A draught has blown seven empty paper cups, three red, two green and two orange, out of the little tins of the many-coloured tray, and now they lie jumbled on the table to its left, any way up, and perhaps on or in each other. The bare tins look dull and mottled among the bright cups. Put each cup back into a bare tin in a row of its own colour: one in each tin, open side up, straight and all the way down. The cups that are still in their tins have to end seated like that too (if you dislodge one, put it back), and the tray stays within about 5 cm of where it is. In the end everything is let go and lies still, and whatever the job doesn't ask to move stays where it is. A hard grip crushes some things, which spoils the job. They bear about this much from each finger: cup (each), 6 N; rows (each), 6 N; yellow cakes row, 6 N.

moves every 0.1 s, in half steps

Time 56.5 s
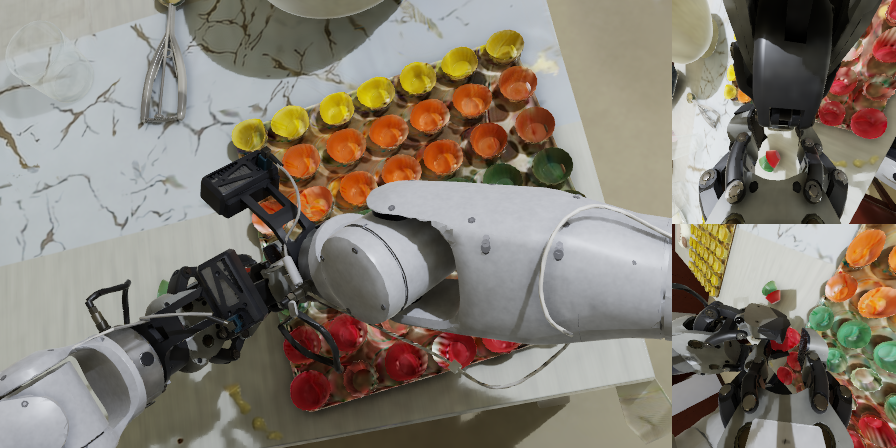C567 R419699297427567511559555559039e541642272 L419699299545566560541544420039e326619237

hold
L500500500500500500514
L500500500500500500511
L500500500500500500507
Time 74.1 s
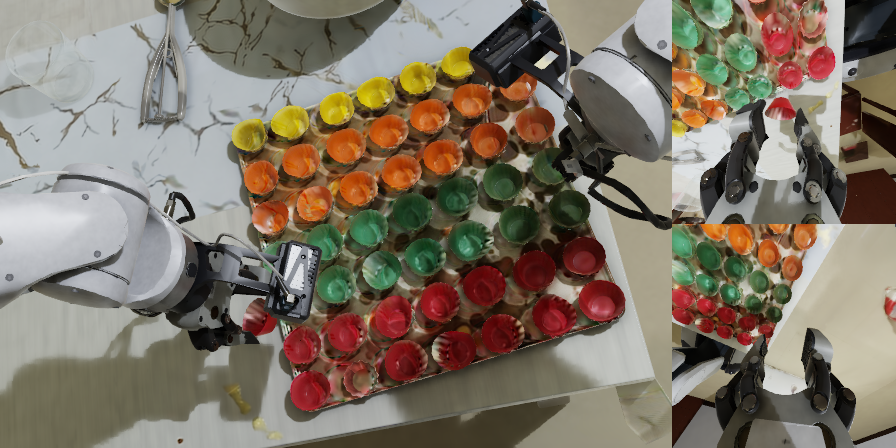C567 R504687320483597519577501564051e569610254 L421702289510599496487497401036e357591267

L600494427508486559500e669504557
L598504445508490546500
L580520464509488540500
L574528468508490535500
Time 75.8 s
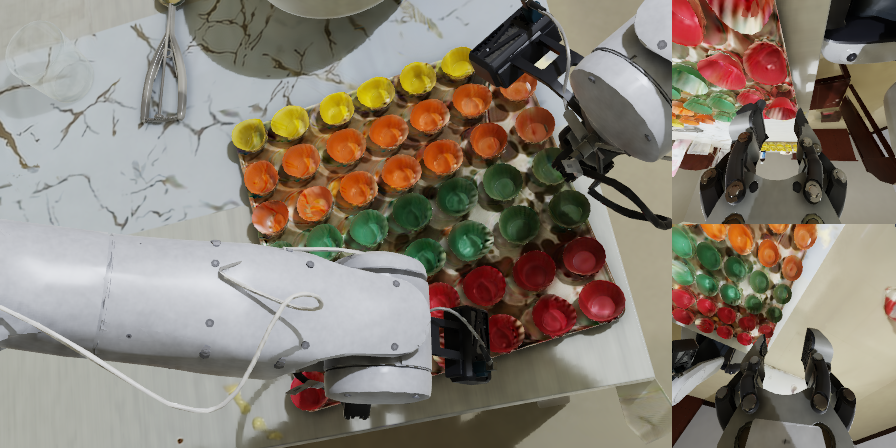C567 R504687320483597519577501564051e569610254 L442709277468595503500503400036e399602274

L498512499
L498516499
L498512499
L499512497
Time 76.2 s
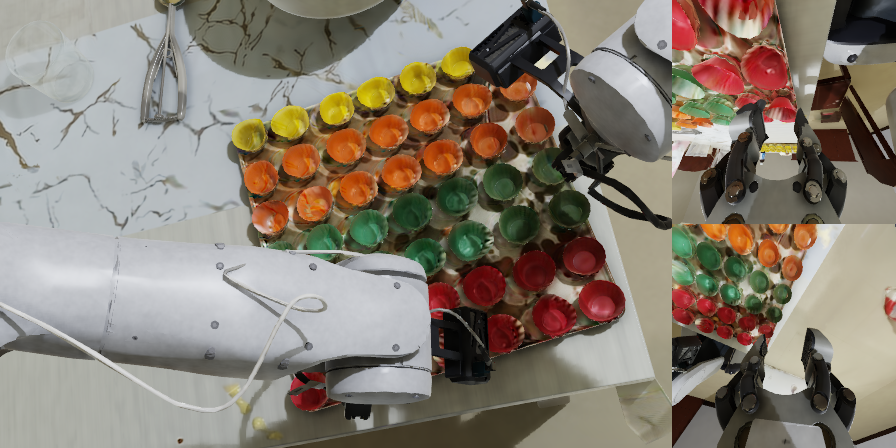C567 R504687320483597519577501564051e569610254 L442711277468595503501503400036e399604274

L500514500
L501512498
L501510498
L501510498e494516500
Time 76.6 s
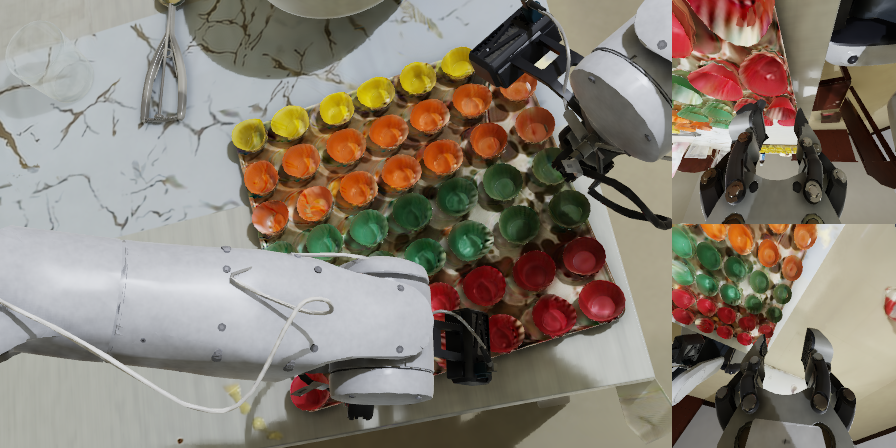C567 R504687320483597519577501564051e569610254 L442713277468595503500503400036e400605273

L499508497500500500517e494514500
L500504496498500499517
L500500500500500500512
hold
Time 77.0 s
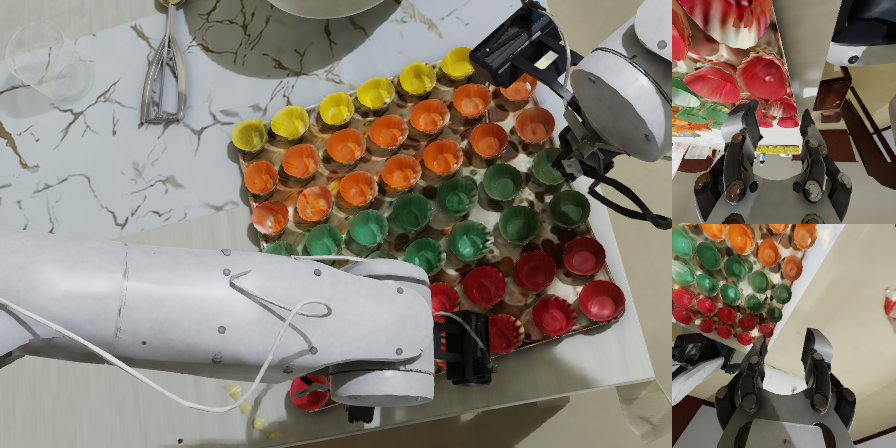C567 R504687320483597519577501564051e569610254 L442714277468595503501503400052e399607273

hold
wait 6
L500484500
L500468500
L489448502
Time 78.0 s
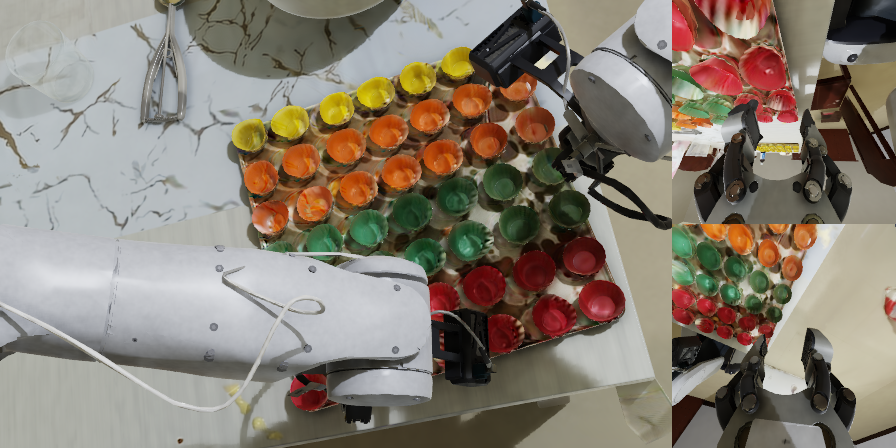C567 R504687320483597519577501564051e569610254 L441710276468595503500503400052e397604274

L477434504
L464436505
L457446507
L462464505
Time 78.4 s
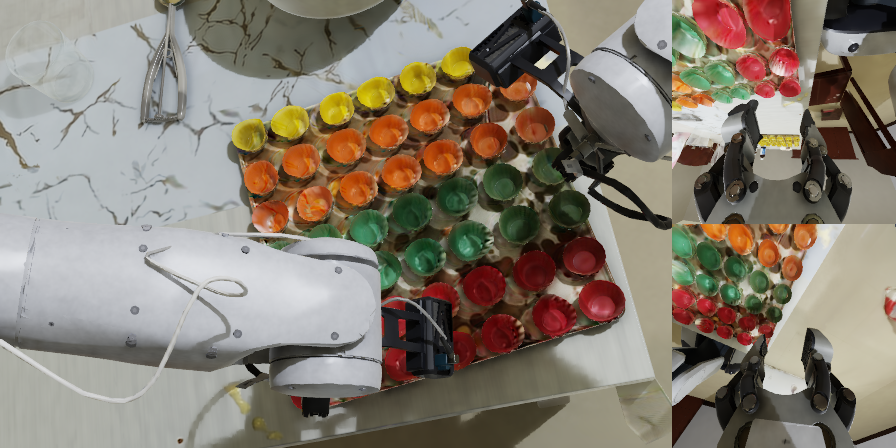C567 R504687320483597519577501564051e569610254 L434699277468595503501503400052e390595275

L475478503e484458496
L487490499e499470497
L492494505
hold
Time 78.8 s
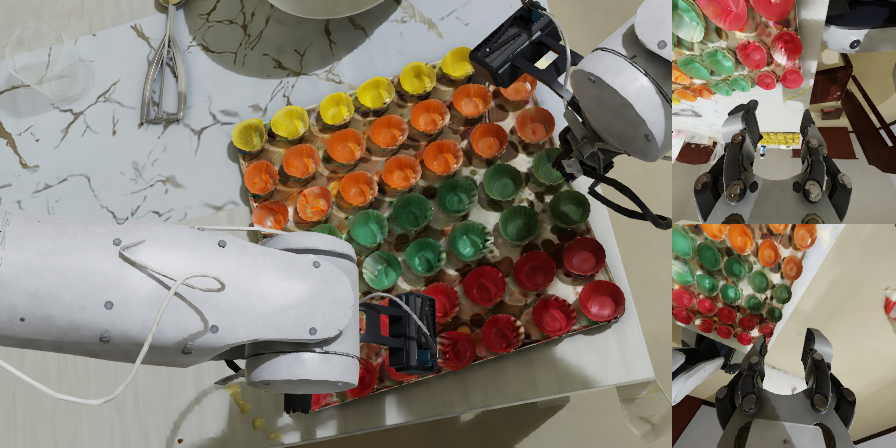C567 R504687320483597519577501564051e569610254 L432697277468595503501503400052e388590274

hold
hold
hold
hold
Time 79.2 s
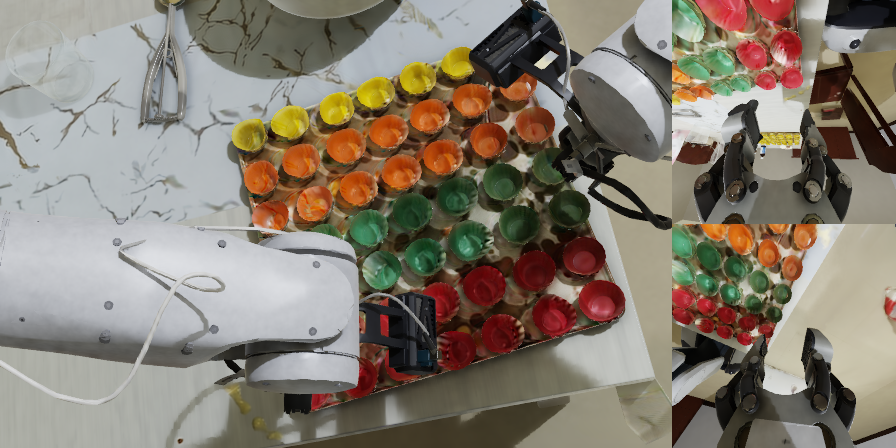C567 R504687320483597519577501564051e569610254 L432696277468595503501503400052e388590274

hold
hold
hold
hold
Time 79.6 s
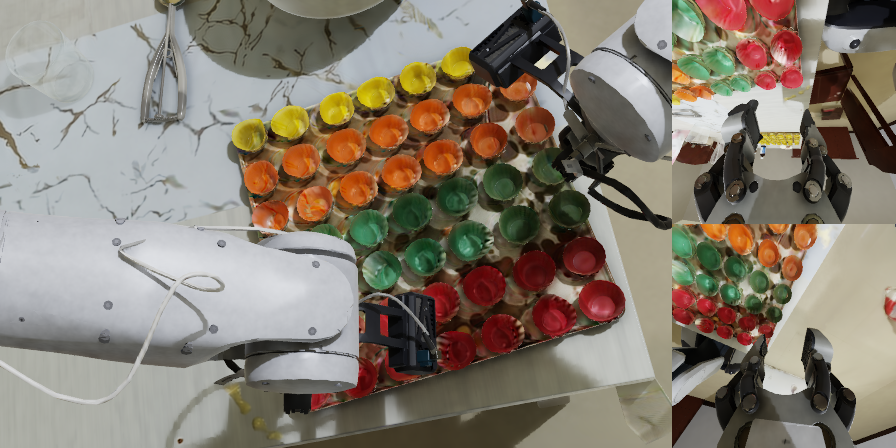C567 R504687320483597519577501564051e569610254 L432696277468595503501503400052e388590274

hold
hold
hold
hold
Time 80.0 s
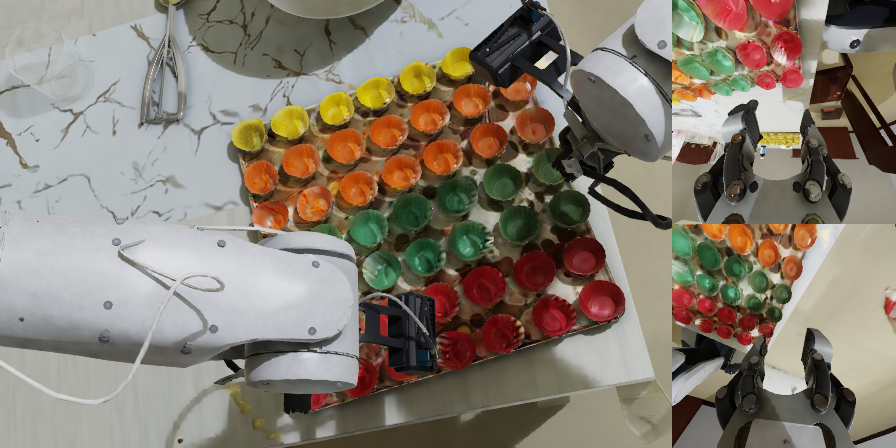C567 R504687320483597519577501564051e569610254 L432696277468595503501503400052e388590274

done
